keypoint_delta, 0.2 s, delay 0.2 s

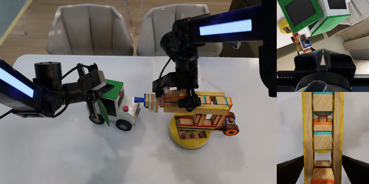R 159 512 397, 22 97 -3, -6 -2 -100, 67. L -85 475 418, 81 34 48, -32 -42 85, 0. Camera 702, 0 76 64, 100 0 0

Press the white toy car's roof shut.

R502498503505495467510500547 L500500500500500500500500500
